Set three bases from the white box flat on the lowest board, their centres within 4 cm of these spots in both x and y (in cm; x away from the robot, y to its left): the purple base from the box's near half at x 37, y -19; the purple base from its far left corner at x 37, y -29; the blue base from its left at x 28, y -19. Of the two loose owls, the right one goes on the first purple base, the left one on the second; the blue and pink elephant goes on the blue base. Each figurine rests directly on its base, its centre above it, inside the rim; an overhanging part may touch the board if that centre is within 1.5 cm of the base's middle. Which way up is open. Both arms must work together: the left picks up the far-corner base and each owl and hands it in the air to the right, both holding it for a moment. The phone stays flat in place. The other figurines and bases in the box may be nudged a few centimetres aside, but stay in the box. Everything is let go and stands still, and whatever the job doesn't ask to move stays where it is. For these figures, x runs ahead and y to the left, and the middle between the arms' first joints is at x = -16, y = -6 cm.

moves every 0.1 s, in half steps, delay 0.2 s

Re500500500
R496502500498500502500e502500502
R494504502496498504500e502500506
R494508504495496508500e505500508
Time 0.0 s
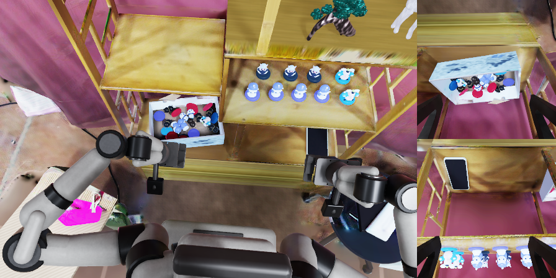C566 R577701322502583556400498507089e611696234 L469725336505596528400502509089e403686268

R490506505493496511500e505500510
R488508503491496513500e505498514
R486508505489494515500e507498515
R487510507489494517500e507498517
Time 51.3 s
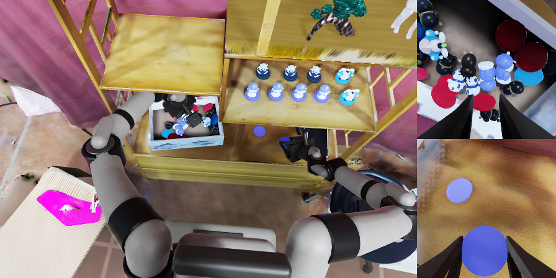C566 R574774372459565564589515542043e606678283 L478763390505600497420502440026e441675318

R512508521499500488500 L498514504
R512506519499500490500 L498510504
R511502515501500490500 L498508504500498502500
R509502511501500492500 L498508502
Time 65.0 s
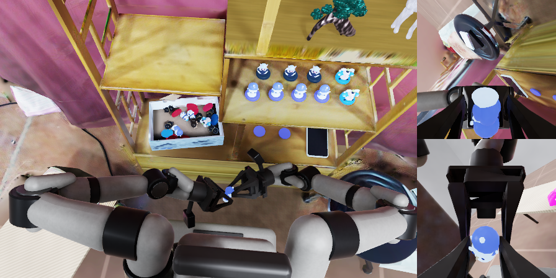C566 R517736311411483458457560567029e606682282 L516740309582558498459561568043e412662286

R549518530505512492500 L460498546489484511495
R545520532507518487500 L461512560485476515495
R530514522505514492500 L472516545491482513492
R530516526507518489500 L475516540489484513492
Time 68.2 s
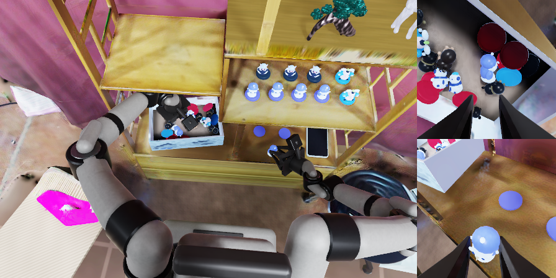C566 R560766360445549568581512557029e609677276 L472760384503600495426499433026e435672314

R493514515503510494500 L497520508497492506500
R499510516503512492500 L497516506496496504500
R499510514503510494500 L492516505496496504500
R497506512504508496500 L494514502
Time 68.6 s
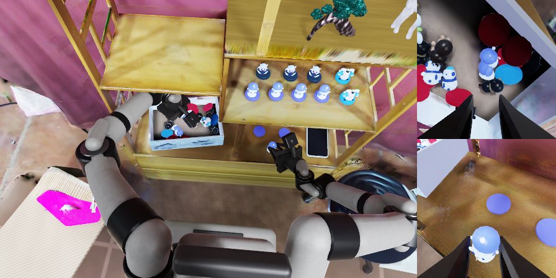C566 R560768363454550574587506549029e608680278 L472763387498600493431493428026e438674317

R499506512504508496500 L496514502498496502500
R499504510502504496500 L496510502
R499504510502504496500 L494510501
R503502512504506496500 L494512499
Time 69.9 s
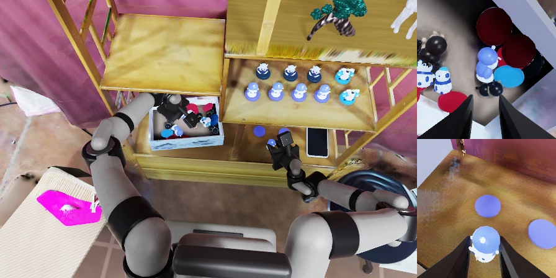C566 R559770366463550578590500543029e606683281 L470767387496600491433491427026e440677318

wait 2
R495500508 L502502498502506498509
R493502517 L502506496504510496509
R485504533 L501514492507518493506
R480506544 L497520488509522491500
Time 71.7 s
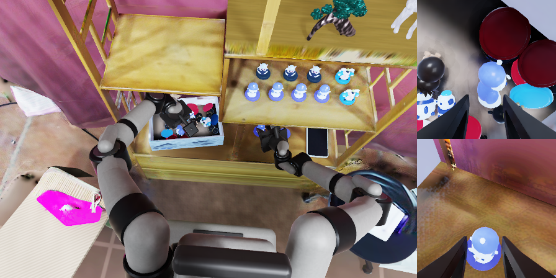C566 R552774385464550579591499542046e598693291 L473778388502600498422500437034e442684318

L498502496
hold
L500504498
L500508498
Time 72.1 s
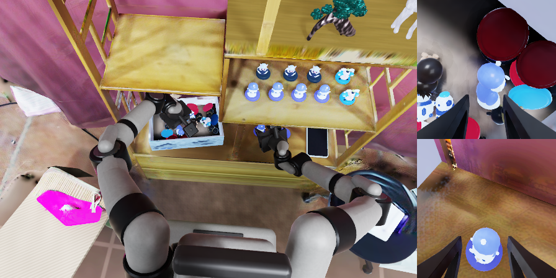C566 R552775385463550579591499542046e598693292 L473779387502600497422500437034e442684318

R503494490 L500512500
R509488483 L502514500
R514480475 L504508502502500498495
R522476472 L506502501502502498495
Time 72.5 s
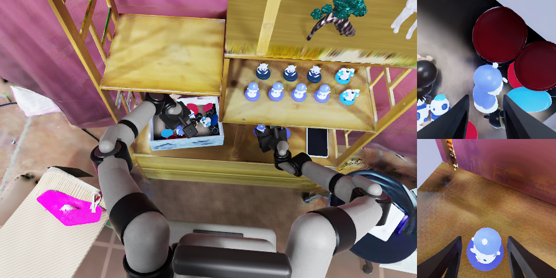C566 R551774384462550578590500543046e599692291 L472781387501600497422498437034e442685318

R524476474 L502500502502502498492
R522480478 L502498502500500498492
R515488487 L502498502500500500492
R510494495 L502500502500500500495
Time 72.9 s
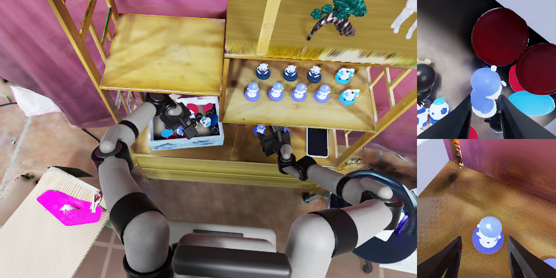C566 R554770379462550578590499544046e602688288 L473781387502600497422500438028e443685318

R504496498 L502486502500500500495
R504496498 L500474502500500500506
R504496498 L498464500
R506498498 L498460504
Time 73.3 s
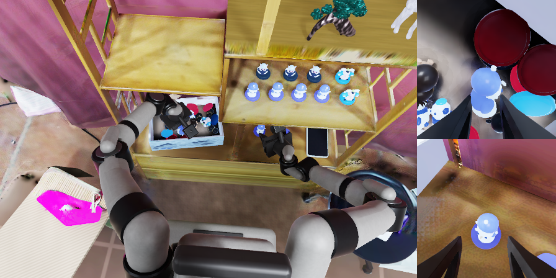C566 R554770378463550578590499544046e602687287 L473781386502600496421499438028e442684318

L497464506
L496474502
L498480500
L498482500
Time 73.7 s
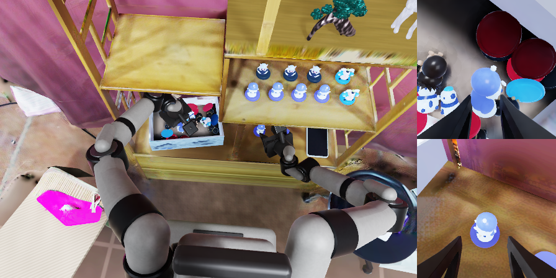C566 R555769378463550578590499543046e603686287 L473774387502600497421500438028e440681318

L498482500
L498484500
L500484500
L500486500
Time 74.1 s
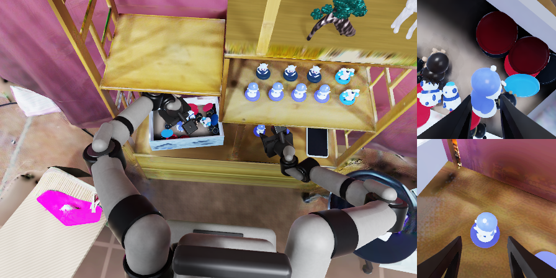C566 R555769378463550578590499543046e603686287 L473772387502600497421500438028e439680317

L500486500
L498490500
L498494500
hold
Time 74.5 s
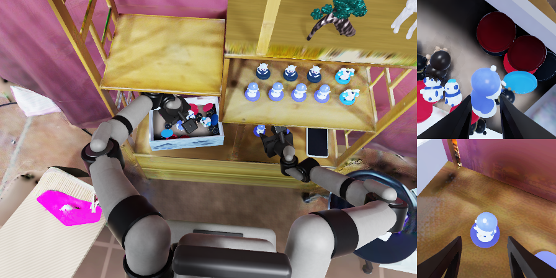C566 R555769378463550578590499543046e603686287 L473770387502600497421500438028e439678317

hold
R499498490502498502496 L506486498500496498500
R500496480504494504500 L510476495498494496500
R502492456506484505500 L517454491497490492500
R505488437510478505500 L523438486495486488500
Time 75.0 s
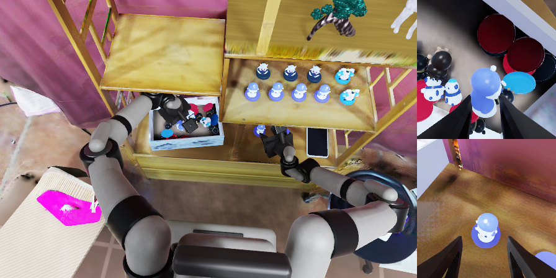C566 R555768377462548579590500544043e604685285 L474768386504600496423500437028e437677316

R510490427512476505500 L524444474494488482500
R508490425513476507500 L521458464494488478500
R506494449506484505500 L509480469495492486500
R504494448506482505500 L511484465493492483500
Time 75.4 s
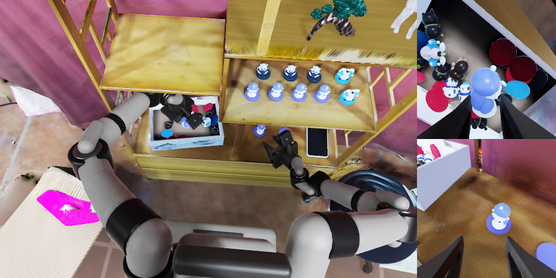C566 R556764364447538576582499558043e607682279 L480757381516598493429507430028e433672313

R499484438513476507500 L524482450490492475500
R504496448508484503500 L515486463494494480500
R502496448506484503500 L513488459492492481500
R493484438511476507500 L526482446490490473500
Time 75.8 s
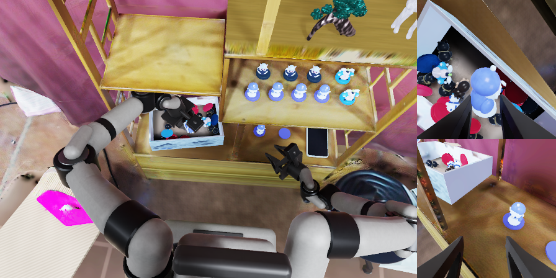C566 R557762353437531571575498567043e610680274 L483754374529595489433512427028e427669309

R500492452506482503500 L518488456492494481500
R486490459504484504500 L515490459492492481500
R464470459511476507500 L530482447490490473500
R471476464506480505500 L524488454490494481500
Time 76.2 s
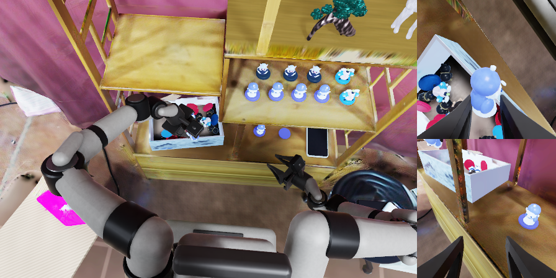C566 R554757343426522563564497577043e611679271 L489750364547587485441519421028e422667304

R468478473504484506500 L529494459491494485500
R459470471506480505500 L542490456489488483500
R455466472508478505500 L548492450487490483500
R460468475508480505500 L546496454485490485500e489514491
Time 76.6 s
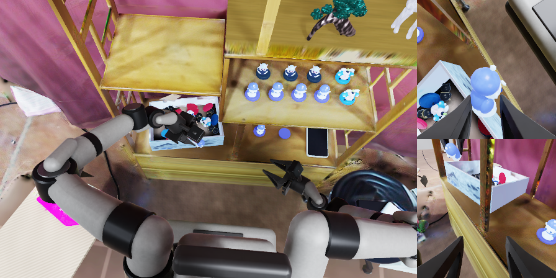C566 R547752338418517555555496583043e611678270 L495748356557580483447520418028e420667301

R459468471508480505500 L549496458485486485500e489514491
R455468470506480505500 L556496451485486483500
R474480482504486504500 L532498469491492491500
R477486488504490502500 L528498474491494493500
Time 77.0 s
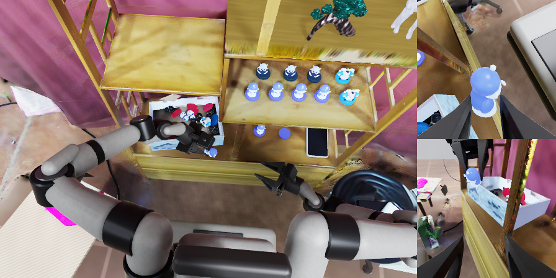C566 R539746333411510545545494589043e611677270 L505747346567572480456516412028e418669299

R473488490504490502500 L530498475489492493500
R469486491504490502500 L535496467489494491500
R473490492502490502500 L528498474491494493500
R473492492502492502500 L524496480493494493500
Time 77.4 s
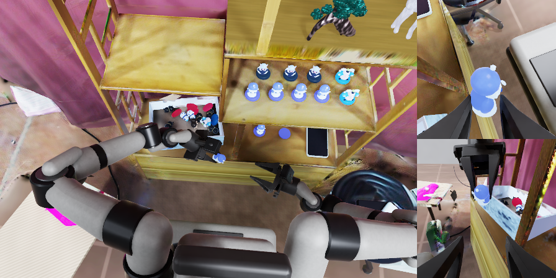C566 R536742331409508541540492591043e611676270 L510747341571567478460513409028e418670299

R479496492502494502500 L519498484496496494500
R482498496 L515500487496496496500
R484500499 L515498489496498496500
R484500499500496500500 L515498489496498496500
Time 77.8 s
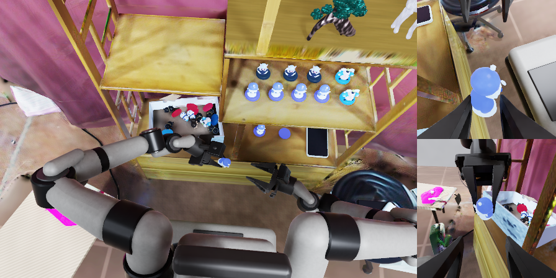C566 R532741330408505538538491592043e611676271 L514747338574564479464511407028e418671299

R484504499 L513498489
R484504499 L513498487498498496500
R484502497 L513498489498498496500
R486502499 L511500491
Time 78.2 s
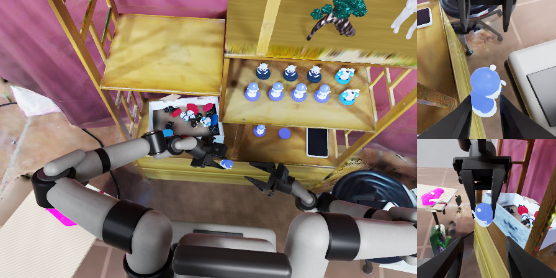C566 R531740330407505537537491593043e610677271 L516746337575562479465510407028e418671299

R490504499 L507500493
R492504499 L508498495
R494504499 L506498496
R494504499 L506498498
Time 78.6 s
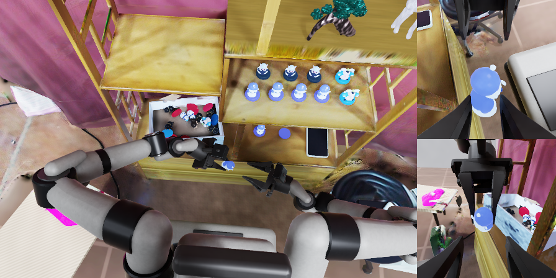C566 R530740330407505537537491593043e610677272 L516746336575562479465510407028e418671299

R494502499 L506498498
R496502498 L504498498
L504500498
hold
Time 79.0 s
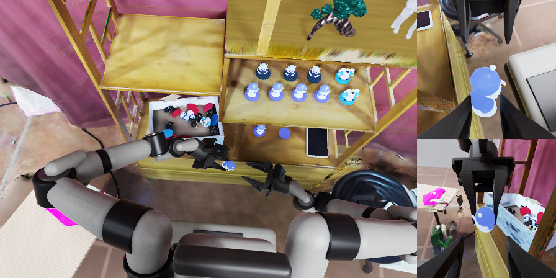C566 R529741330407506536536491593043e610678272 L517746336576562478465510407028e418671299

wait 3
R492502505502498506500
R485502507505498512500
R475500512507498511500
R473500512505500510500
R481498514505500508500
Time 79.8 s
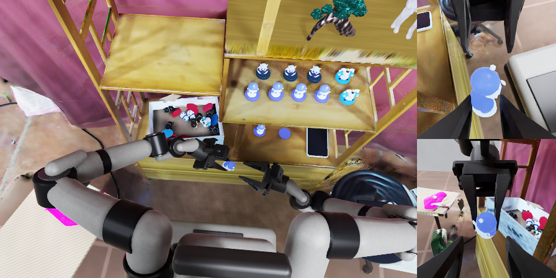C566 R526741331406501535535491593043e609681274 L517746336576562478466510407028e418672299

R487498511
R491498511
R489498511
R491498511
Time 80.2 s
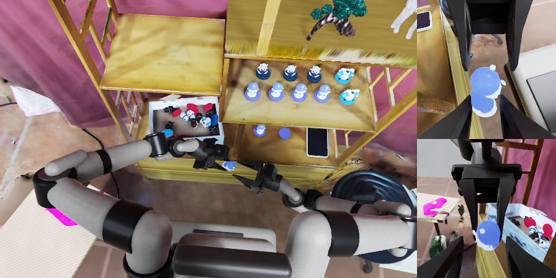C566 R522741332406497534535491593043e608685276 L517746336576562478466510407028e418672299

R493498509
R495498510
R493498511
R491498511
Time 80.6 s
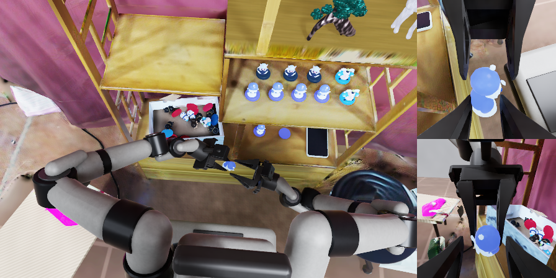C566 R520741333406497535535491593043e607685278 L517746336576562478466510407028e418672299

R495498506500502500495
R501496506500502500495
R502496504502500500492
R504500504500500500492
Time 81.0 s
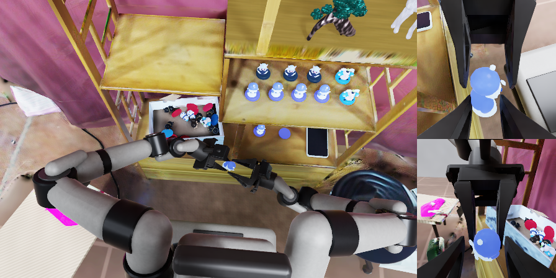C566 R518741334406497535535491593038e607686278 L517746336576562478466510407028e418672299

R504500504500500500492
R504500504502502500492
R502498502502500500492
R502498504502500500495
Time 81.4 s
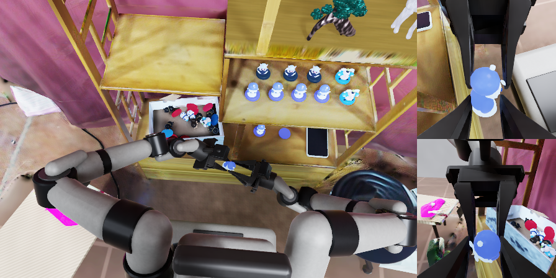C566 R518741334406497535535491593030e607686278 L517746336576562478466510407028e418672299

R502498504500500500506
hold
hold
hold
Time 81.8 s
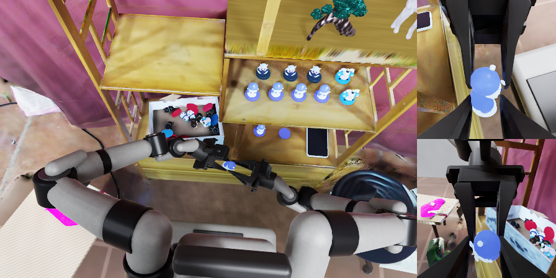C566 R518741334406497535535491593030e607686278 L517746336576562479466510407028e418672299

hold
L500498500498500498517
L500500500498500498517
L498502498500500500511
hold
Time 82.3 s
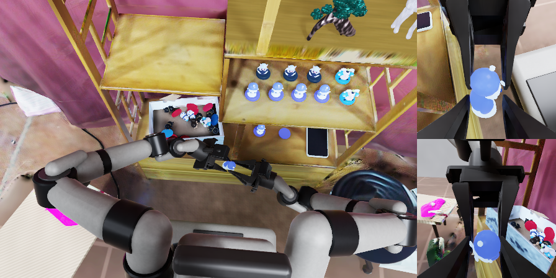C566 R518741334406497534535490593030e607686278 L517747335576561478466509406043e418672299

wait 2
R508502497 L492494503
R514502495 L484488505
R531502491500502500500 L465488517502504506500
R543504488500504498500 L454484528505508510500
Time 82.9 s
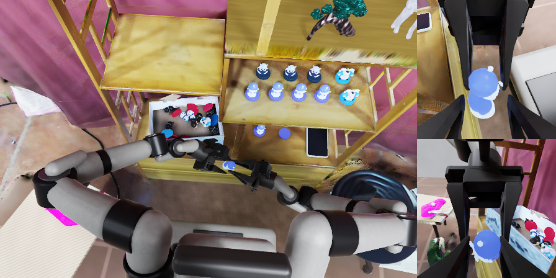C566 R519741334406497534534491593030e608685277 L516746335576561478466509406043e418671299

R556516495496510494500 L446494547509514515513
R558526501491514493500 L440512555512516523513
R540522499492510495500 L461512537507512517508
R540524503492512495500 L473506532507516515500
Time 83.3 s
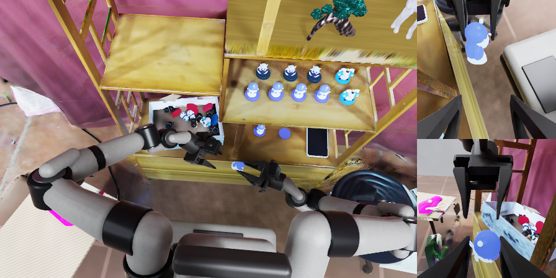C566 R528742334408500540539491591030e609683275 L506746342567570474457508410055e418669298

R551530510487518493500 L460512544512520519500
R547530508489516493500 L462510543511514517500
R549532510489518491500 L465512539509514517500
R553536514487520489500 L460516544510520521500
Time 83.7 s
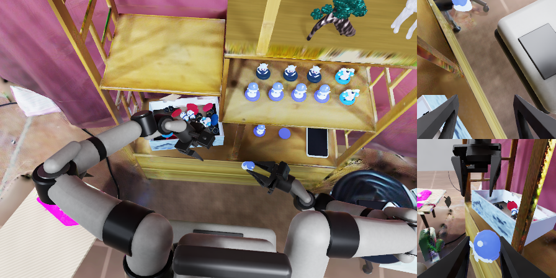C566 R536746336412505547547494588030e610681272 L498748350556578472446508416056e420669301

R545530508489516491500 L467510539509514517500
R547530508489518491500 L469510537510514519500
R555536511485522491500 L460518544512518525500
R545530506489516493500 L471512537509510517500
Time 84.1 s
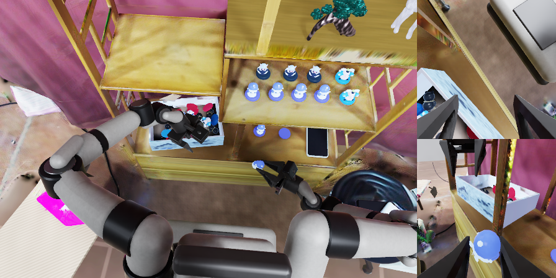C566 R544750339419513557557497582030e611679270 L491751356541587471435505424056e423669305

R547530508489516491500 L473510534507512517500
R555534515487520489500 L462518543510518525500
R545526510489516491500 L473512534509512517500
R546524518491516491500 L476510530509512515500
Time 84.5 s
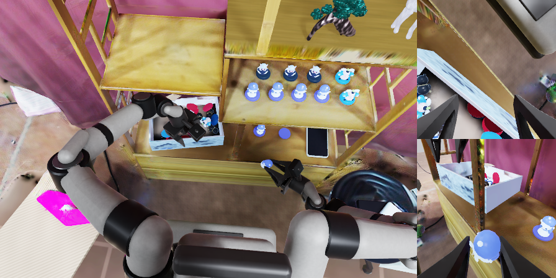C566 R554756342427522565567501575030e611678269 L483755365523594474427499432056e426671308

R553526532489520491500 L463514541512516523500
R545522528491516493500 L469510535510512519500
R541516535493514493500 L473510532509512517500
R548520542489518491500 L463518539512518521500
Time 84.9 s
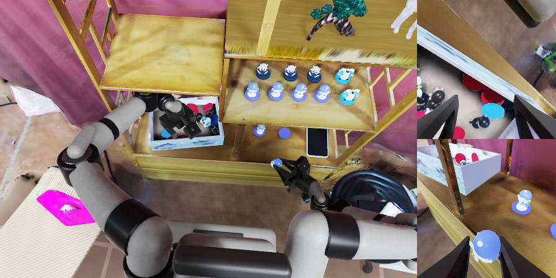C566 R563761346436530571574502567030e611678269 L477758371509597479422494438056e430672312

R541514537491516493500 L469514535509514517500
R535512539493514493500 L472518528509514513500
R542520541491516491500 L468524531511518513500
R539514539493516493500 L468522529509514509500
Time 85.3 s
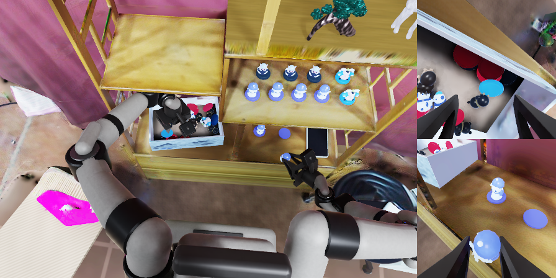C566 R571765352445539574581503558030e611678270 L470760377494599486416488447056e434673314

R529512532494512495500 L481522514504510506500
R524514526494510495500 L491522507504506502500
R524510526496510494500 L493518507502504502500
R520506522498508496500 L491516507502502502500
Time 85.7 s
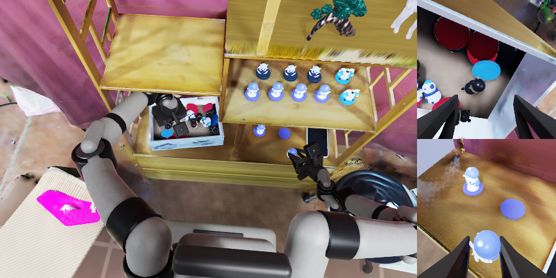C566 R578768358454545577586502550030e611678272 L465764382488599492413486454056e436675315

R515506517498508496500 L495512506e498514500
R511506513498506496500 L498510504502502500500
R509504511 L496510498
R509502513498504498500 L498508496
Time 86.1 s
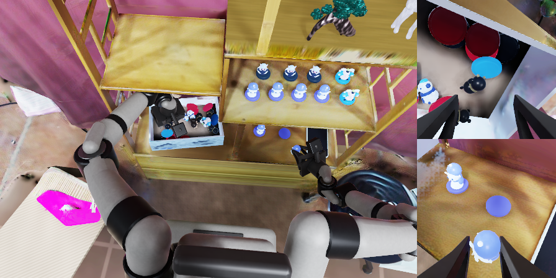C566 R582770361459548578589501546030e610679273 L464766383487599494412486454056e436677316

R509502513 L498508498
R507502511498504498500 L500508498
R509502511 L500510498
R505502510 L502506500
